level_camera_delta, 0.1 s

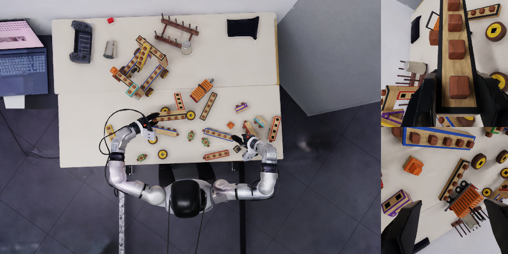R 231 1340 17, -52 79 33, -85 -52 -9, 63. L -151 1284 103, 75 48 47, -5 74 -67, 31. Camera 1505, 0 100 5, 100 0 0

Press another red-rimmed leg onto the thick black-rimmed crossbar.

R558541479514481474500 L500500500500500500469
